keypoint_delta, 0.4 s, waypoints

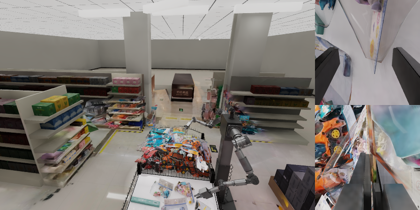R 464 1349 2394, -66 50 -56, 4 77 64, 1. L 422 1514 1238, -80 59 12, 60 77 21, 44. Camera 1596, 0 34 94, 100 0 0

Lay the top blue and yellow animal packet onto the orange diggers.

R501460495500503504499496499 L503464499503503499498496498
